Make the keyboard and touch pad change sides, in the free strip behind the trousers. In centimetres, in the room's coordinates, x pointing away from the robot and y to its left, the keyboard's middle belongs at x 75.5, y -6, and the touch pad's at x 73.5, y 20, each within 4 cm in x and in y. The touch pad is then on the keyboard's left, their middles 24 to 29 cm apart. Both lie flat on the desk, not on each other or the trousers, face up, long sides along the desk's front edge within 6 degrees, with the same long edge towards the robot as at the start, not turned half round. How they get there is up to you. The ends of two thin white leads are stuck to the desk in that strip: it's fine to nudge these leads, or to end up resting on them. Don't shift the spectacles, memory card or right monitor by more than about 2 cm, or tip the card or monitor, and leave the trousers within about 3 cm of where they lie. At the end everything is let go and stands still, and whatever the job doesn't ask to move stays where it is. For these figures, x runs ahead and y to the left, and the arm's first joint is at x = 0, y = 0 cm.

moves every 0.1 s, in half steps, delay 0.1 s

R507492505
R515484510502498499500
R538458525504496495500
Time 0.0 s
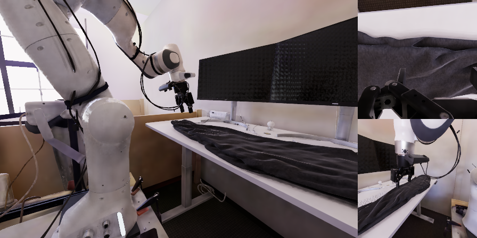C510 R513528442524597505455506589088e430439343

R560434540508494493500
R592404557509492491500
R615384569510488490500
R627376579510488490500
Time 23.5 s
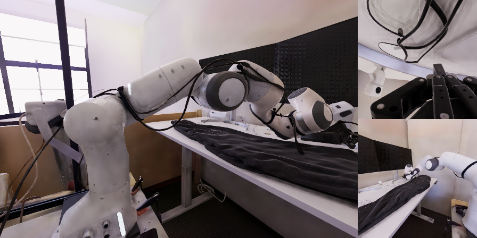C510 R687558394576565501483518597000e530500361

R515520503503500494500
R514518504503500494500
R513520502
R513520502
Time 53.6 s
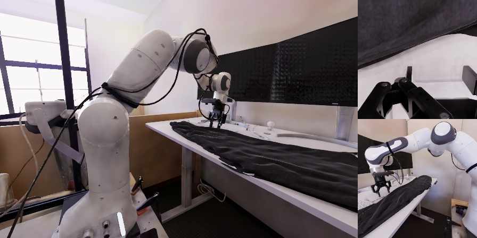C510 R558558473481598490456500590071e503467384

R502532508502494499500
R502528508504494498500
R503524510503494496500
R503522510503494496500
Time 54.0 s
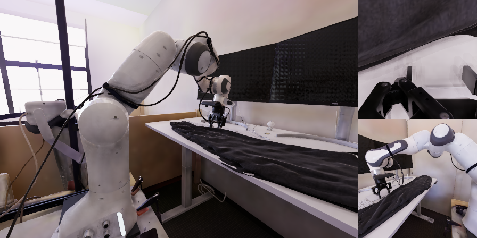C510 R558561473480597489455501590071e504468384

R506518511503494496500
R509514513504494495500
R517512518504496495500
R523510522504496495500
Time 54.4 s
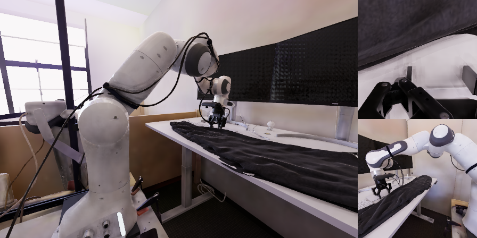C510 R558563473480597489455501589071e505469384

R530510522504492495500
R532510521505486493500
R533512519505482493500
R531510520505482493500
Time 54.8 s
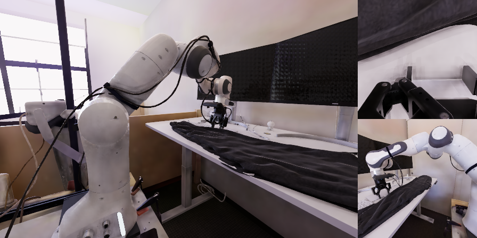C510 R561563474481598490454500589071e506470385

R532510521505482493500
R534510520505480493500
R535512522505480493500
R535514522505480493500
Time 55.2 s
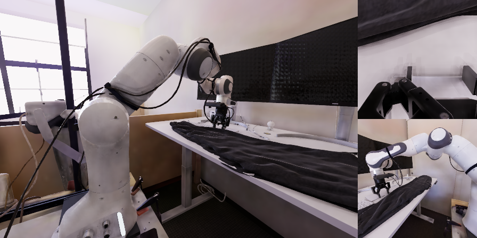C510 R565562475484598490448500585071e507472386

R533516523505480493500
R533516523505482493500
R532516526505482493500
R532516526507480492500
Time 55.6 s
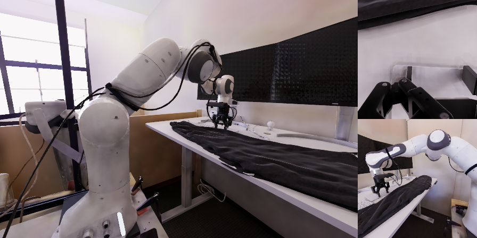C510 R569562476487599491443500582071e507474386

R531518528507482492500
R532518530506482490500
R532518533506486490500
R531520536506488490500
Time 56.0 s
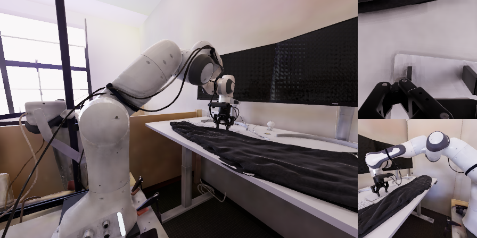C510 R572562478490599492438500579071e508475387

R532520537507490492500
R532520537509490491500
R530520538509492491500
R528520539508494489500
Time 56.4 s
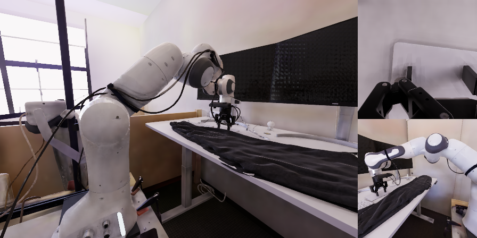C510 R575562480492600495437499578071e509478389

R526522540506498490500
R526522543506500490500
R526522543506502490500
R524522544506506490500
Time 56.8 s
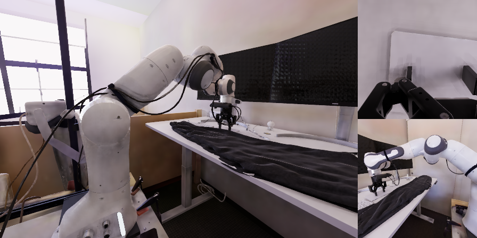C510 R578562483495600497437499578071e509480390

R522520540506506490500
R517518536504504491500
R514518531502502492500
R512518526503500494500
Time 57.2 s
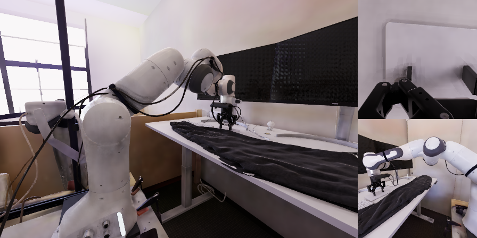C510 R580562486497600499440499580071e509482392

R508518523502498495500
R506520519
R505520518
R504520516
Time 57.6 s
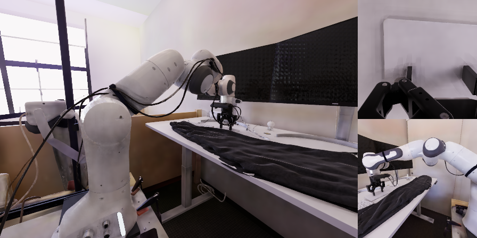C510 R581561487498600499441499581071e509483393

R504520516
R503518514
R501518511
R502518508
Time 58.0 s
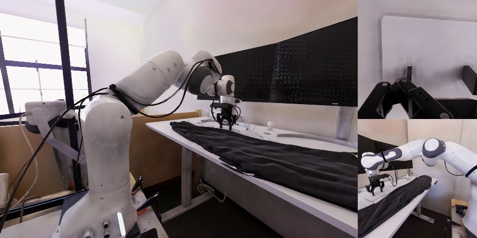C510 R581562488499600499440500580071e509484394

R501518506
R500518504
R500518504
R500508504
R500498504
R483480493497500504500
R468462483495502507500
R436458462490506515500
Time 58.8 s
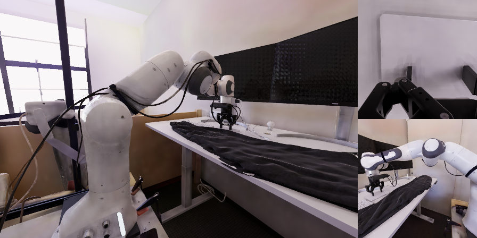C510 R581562489499600499440500580071e508484394

R407456441485510522500
R396456434484510525494
R396458429484510525494
R409464433486508521495
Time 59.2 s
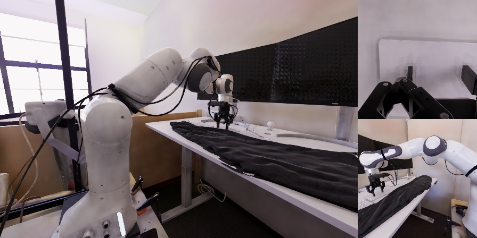C510 R573560485492599494443500582067e507481393

R423468437487508518500
R441480450492504514500
R454490461494504510500
R463500470497502506500
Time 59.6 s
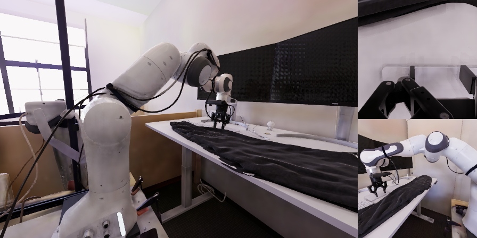C510 R567559480485598490446500584064e506477391

R469506476498502505500
R472504481
R476502486
R476506486
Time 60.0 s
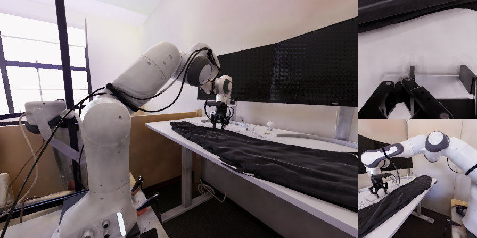C510 R565562479484598488446501584065e507476390

R476510486
R476512486
R476514486
R476514486
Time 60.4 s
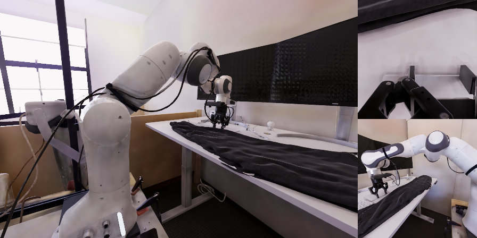C510 R565562479484598489446501584065e506476390

R476514486
R476514486
R476514486
R476514486
R476514486
R476514486
R476514486
R475502484
R473490483
R473484483
R473478483
R473476483
R474478482
R474478482
R474476482
R475476484
R475476484
R478478485
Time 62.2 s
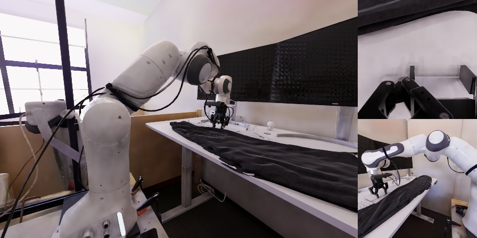C510 R564561478483598489446500584065e506475389

R481484485
R484496488
R490504494
R495508498
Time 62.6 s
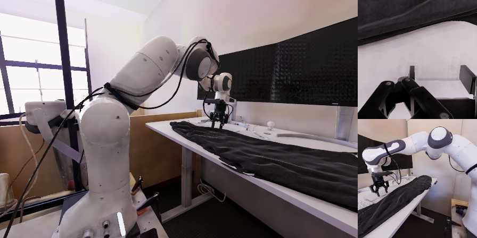C510 R562558476483598489447500585065e505471387

R500508504
R505504504
R507502508
R507502508
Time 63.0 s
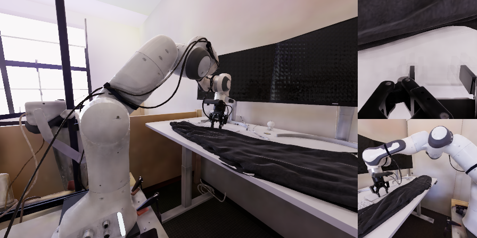C510 R561559476482598488446500584065e505471387

R506502506
R506502506
R505502504
R505502504
R505502504
R505502504
R504502503
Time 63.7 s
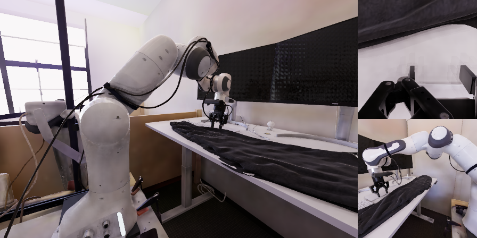C510 R561559476482598489446500584065e505471387

R502502504
hold
hold
hold
